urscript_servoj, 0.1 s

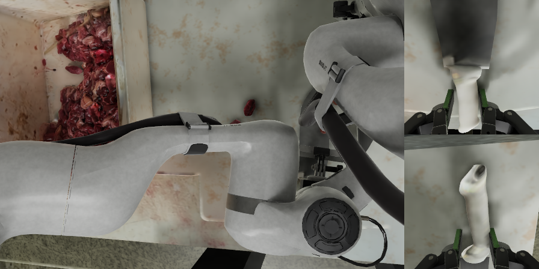R joints 16 56 -2 -100 12 160 6, 626 -106 23, 6 6 -100, -1 -100 -7, 42. L joints -145 -77 124 -136 94 118 -89, 253 4 20, -17 11 -98, -11 -99 -9, 41. Camera 453 -14 841, -6 28 -96, -2 -96 -28
servoj([0.2727, 0.9699, -0.0278, -1.7527, 0.2124, 2.7963, 0.1096]) # right
rq_move(137) # right
servoj([-2.5384, -1.3445, 2.1687, -2.3794, 1.6487, 2.0625, -1.5499]) # left
rq_move(140) # left

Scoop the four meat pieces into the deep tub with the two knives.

servoj([0.2635, 1.0135, -0.0489, -1.6250, 0.1920, 2.5762, 0.1243]) # right
rq_move(248) # right
servoj([-2.5628, -1.3430, 2.1611, -2.3703, 1.6256, 2.0299, -1.5778]) # left
rq_move(253) # left
